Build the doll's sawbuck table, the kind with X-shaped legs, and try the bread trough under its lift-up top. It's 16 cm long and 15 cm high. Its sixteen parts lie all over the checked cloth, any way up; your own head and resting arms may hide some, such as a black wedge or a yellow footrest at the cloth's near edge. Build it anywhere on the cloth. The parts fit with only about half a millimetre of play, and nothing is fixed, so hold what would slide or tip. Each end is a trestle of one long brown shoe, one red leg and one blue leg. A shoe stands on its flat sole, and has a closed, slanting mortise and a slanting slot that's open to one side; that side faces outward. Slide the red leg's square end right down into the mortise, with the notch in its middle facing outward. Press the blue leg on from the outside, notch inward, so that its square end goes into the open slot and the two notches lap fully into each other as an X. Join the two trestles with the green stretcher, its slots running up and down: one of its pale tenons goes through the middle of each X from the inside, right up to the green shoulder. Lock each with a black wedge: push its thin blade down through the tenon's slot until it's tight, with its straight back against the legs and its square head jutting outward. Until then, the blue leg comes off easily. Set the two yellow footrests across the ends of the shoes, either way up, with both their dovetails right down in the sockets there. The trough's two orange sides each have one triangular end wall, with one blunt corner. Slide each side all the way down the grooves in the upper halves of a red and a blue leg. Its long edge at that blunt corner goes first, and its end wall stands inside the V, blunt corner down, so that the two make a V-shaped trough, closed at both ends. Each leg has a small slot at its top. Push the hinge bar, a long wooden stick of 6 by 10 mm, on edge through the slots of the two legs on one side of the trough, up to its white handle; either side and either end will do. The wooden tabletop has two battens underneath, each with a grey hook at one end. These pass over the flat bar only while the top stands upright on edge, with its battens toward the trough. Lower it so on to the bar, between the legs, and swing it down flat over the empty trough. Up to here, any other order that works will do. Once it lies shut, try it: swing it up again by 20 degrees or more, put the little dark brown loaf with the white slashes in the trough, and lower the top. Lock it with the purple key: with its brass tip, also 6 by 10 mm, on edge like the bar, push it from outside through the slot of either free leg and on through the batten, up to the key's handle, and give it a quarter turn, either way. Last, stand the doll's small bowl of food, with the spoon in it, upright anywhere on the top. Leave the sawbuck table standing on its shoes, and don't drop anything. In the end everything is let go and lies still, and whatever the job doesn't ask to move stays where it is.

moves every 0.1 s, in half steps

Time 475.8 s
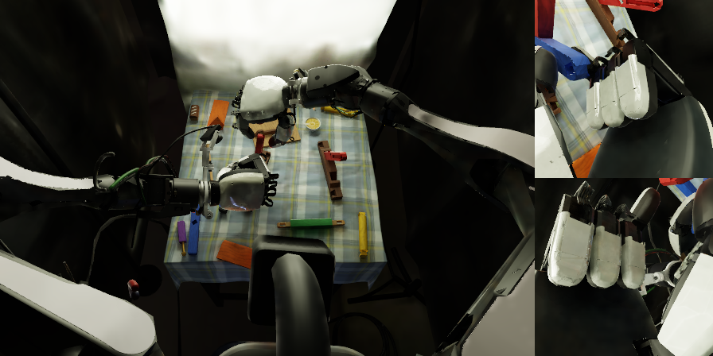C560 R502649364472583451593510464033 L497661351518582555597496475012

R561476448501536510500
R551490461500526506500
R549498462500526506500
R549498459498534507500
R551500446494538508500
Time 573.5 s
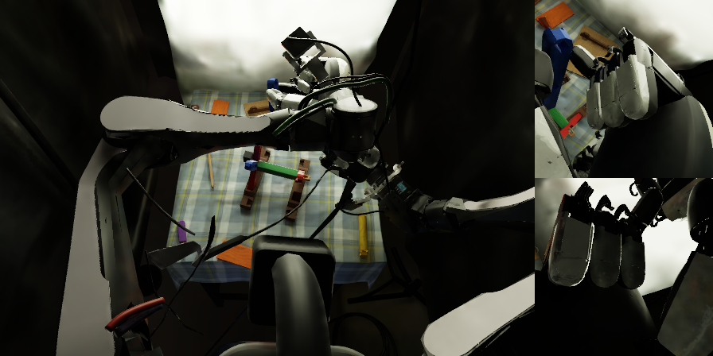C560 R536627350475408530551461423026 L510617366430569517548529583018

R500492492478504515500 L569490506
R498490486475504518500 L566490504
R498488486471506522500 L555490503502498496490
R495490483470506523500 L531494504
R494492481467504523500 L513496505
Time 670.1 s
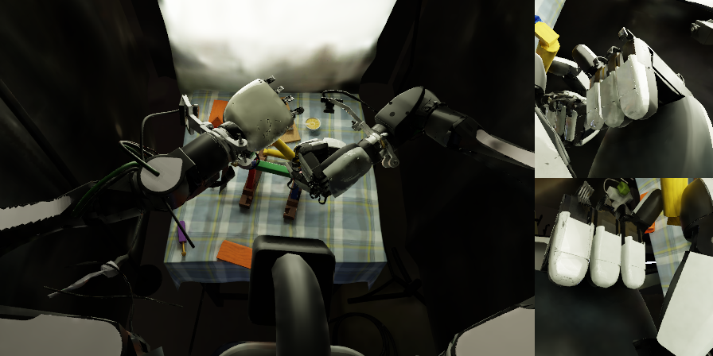C560 R518639343452582532552497586017 L504623346542589520568455557029

hold
hold
hold
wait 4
L507510502499498501500
L513518505
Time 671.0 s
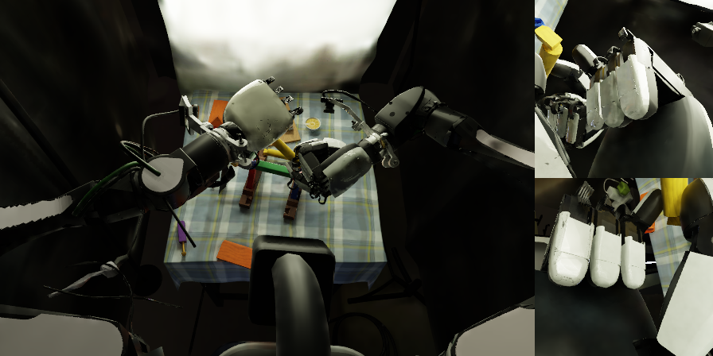C560 R518639343452582532552497586017 L504624347541589520568455559029

L515518505499498501500
L514514503500498503500
L514512500499498501500
L514514500496500501500
L510510499
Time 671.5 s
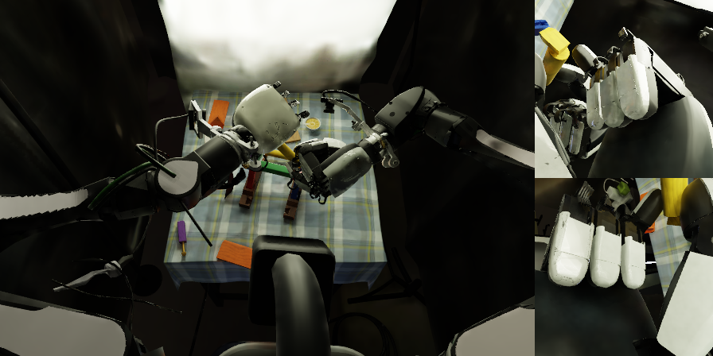C560 R518639343452582532552497586017 L506628348539590519568457560029

L508508500
L510510502499498501500
L507508502
L507502499
L504500499
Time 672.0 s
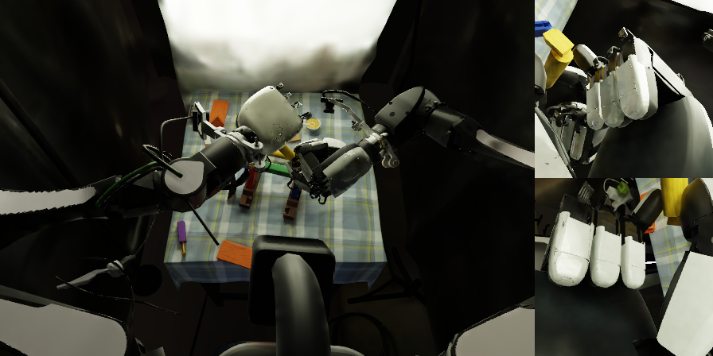C560 R518639343452582532552497586017 L507629348539590519567459561029

hold
hold
L503500497500502500469
L503500497500502500469
L501500499500500500482
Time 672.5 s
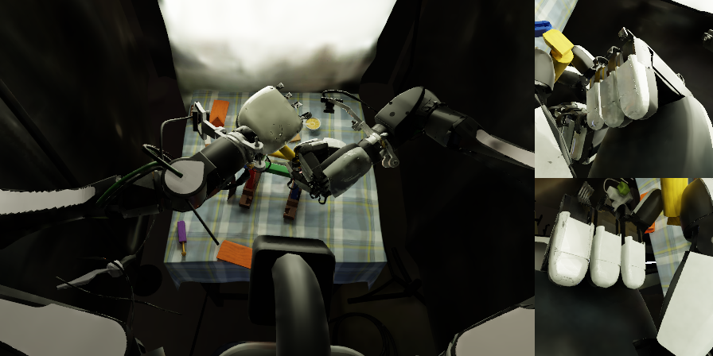C560 R518639343452582532552497586017 L507629348539590519567459561016

L500500500500500500487
L501500499500500500487
L501500499500500500487
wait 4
R499500499500500500522
R499500499500500500522
R500500500501500499515
R500500500500500500511
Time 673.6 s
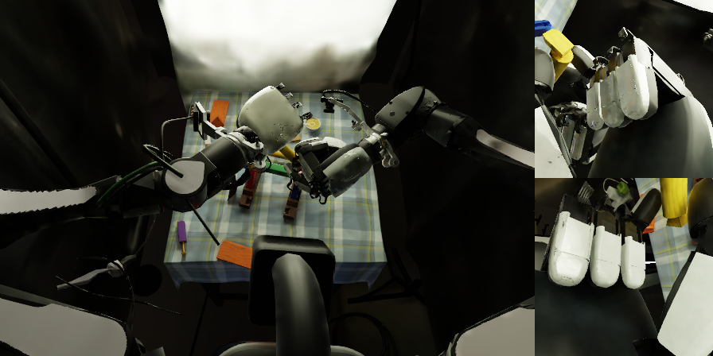C560 R518639343452582532552496586027 L507629348539590519567459561016

R500500500500500500508
R500500500500500500506
R499500499500500500505
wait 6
R510484493
R519468485
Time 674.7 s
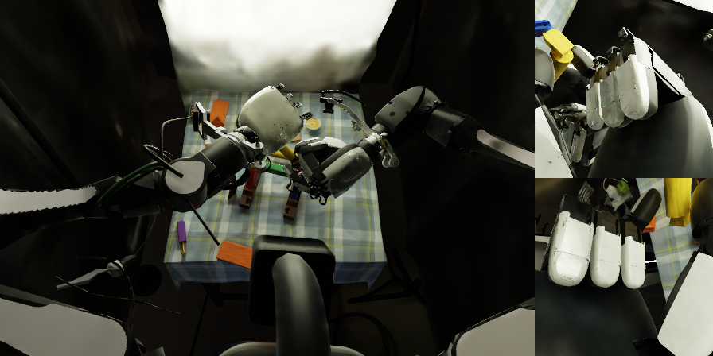C560 R518637342453582532551496586029 L507629348539590519567459561016

R525458482
R525458485
R517474492 L499482493
R509488497 L498466486500500497490
R503498500 L497490473498498489490
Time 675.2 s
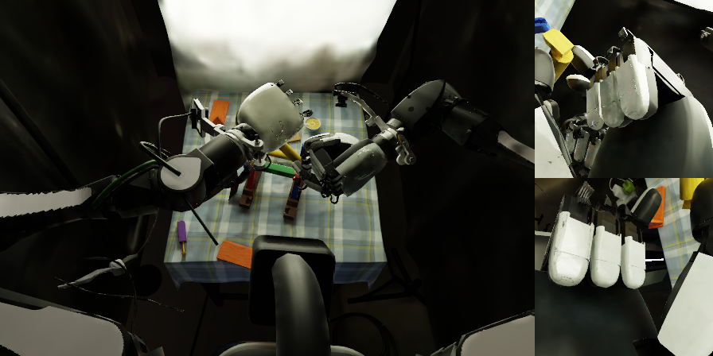C560 R522631340452582532552496586029 L507627347538590519567459561016

R501500499 L487524466493494484490
L478542465495494491490
L477536470499492493490
L481534474499492490490
L484534474498492489490
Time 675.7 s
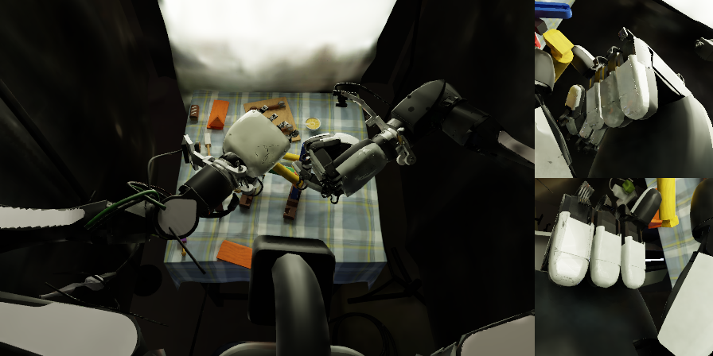C560 R522631340452582532552496586029 L505635338551585515557454568016

L485534475496492487490
L490534474495494486490
L486532480496494487490
L485532484498492489490
L486534483496492487490
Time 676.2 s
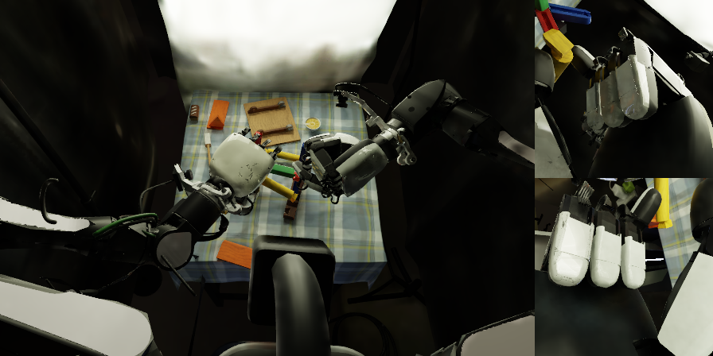C560 R522631340452582532552496586029 L501644333561578514546451574016

L492536477496492484490
L491550476492490480490
L490562474490490474490
L489556480492492480490
L492560497493492484490
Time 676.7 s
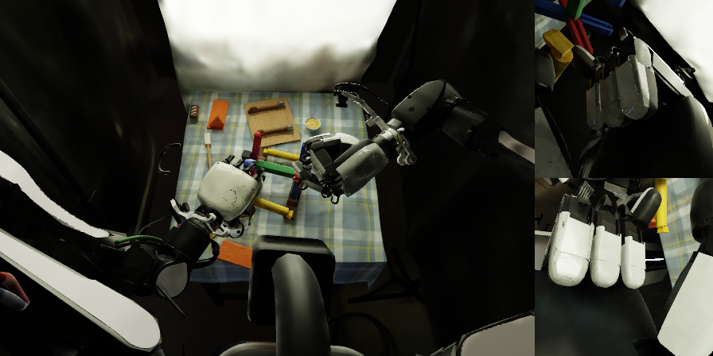C560 R522631340452582532552496586029 L499656327572568514531450581016

L497566508494492481490
L494572514495492483490
L496562523496496490490
L502546531
L503532533
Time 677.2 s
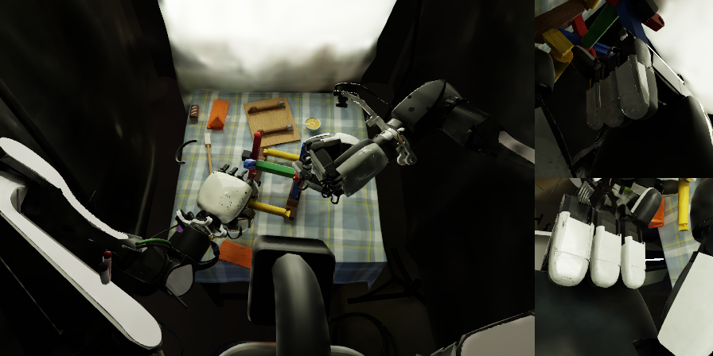C560 R522631340452582532551496586029 L498670332578561514523451584016

L502526528
L502522523
L501516516
L502512511
L502512511
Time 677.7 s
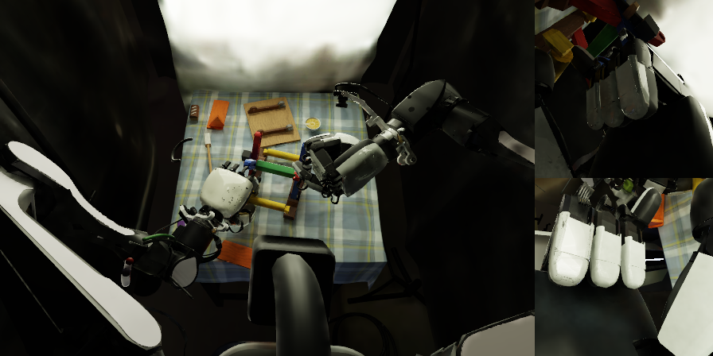C560 R522631340452582532551496586029 L498673336578561515523450584016

L502512511
L502512511
L502512511
L501510510
L500506506
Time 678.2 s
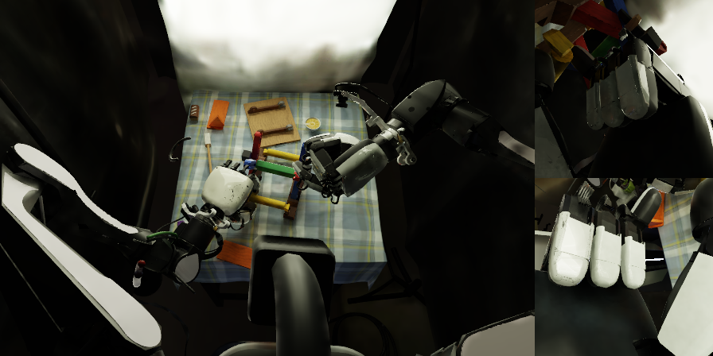C560 R522631340452582532551496586029 L498676339578561515523450584016

hold
hold
hold
L503500500490498501490
L503500500483498502490
L501498501482498501490
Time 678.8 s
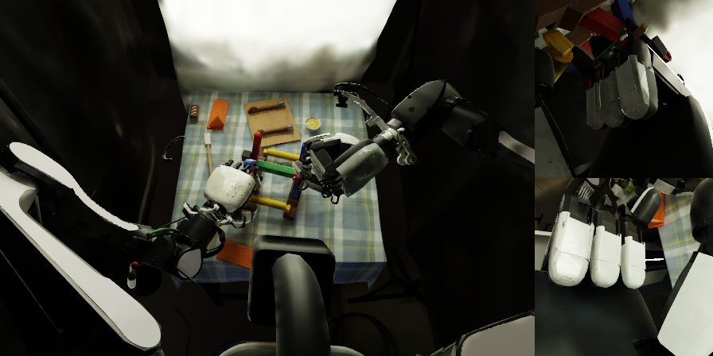C560 R522631340452582532551496586029 L499677339577562511523457588016

L499498501483498502490
L496498501491500503490
hold
hold
hold
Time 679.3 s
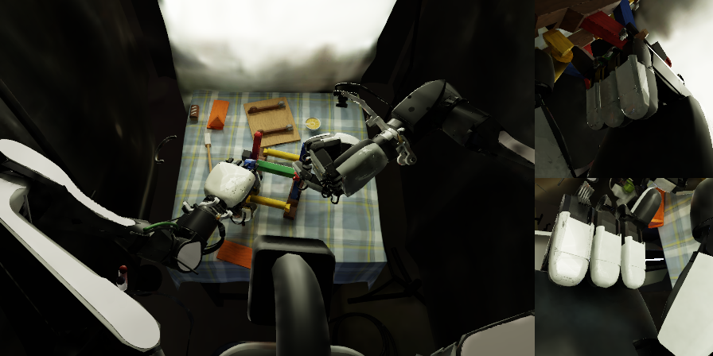C560 R522631340452582532551496586029 L498677339577564507523462590016

hold
L499504501
L497508503
L497510503
L497510503
L500510500
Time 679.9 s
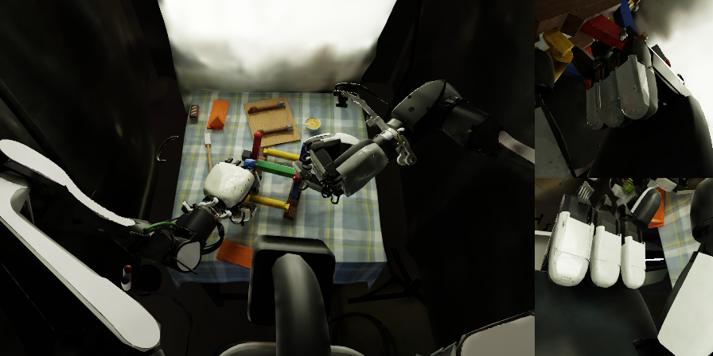C560 R522631340452582532551496586029 L498678340577563507523462590016

L501508499
L501506499
hold
hold
hold
L501506501
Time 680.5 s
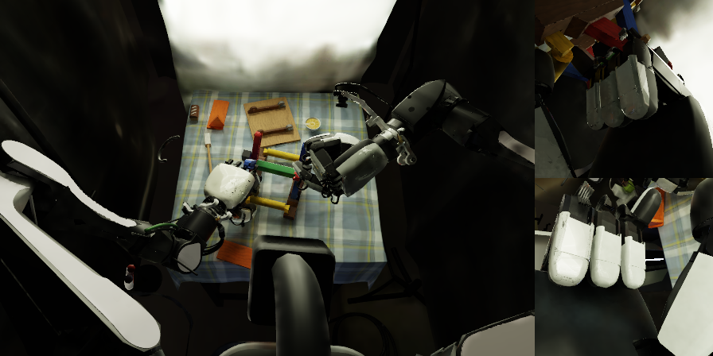C560 R522631340452582532551496586030 L498679339577563507523462590016

L500510500
L500510500
L500510500
L500512500
L500512500
